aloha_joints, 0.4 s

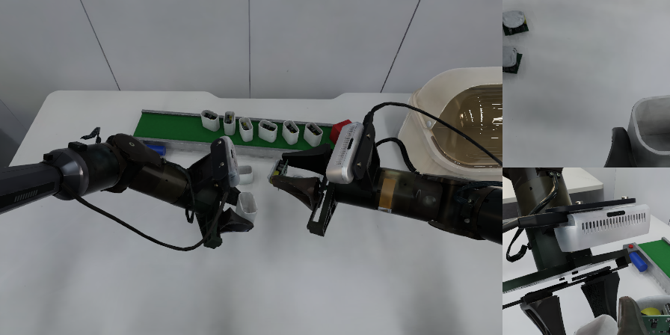R joints 31 78 -36 -62 -36 42, 263 -21 281, 40 87 -27, 91 -41 2, 37. L joints -22 94 -49 -64 48 102, 249 46 173, 2 -73 -68, -98 -15 13, 47. Camera -13 33 677, 58 0 -82, -1 -100 0
[-0.390, 1.639, -0.849, -1.115, 0.831, 1.784, 0.47, 0.541, 1.354, -0.632, -1.084, -0.623, 0.736, 0.37]

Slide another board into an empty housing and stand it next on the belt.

[-0.325, 1.572, -0.865, -1.048, 1.069, 1.943, 0.01, 0.483, 1.514, -0.799, -1.316, -0.960, 0.739, 0.00]
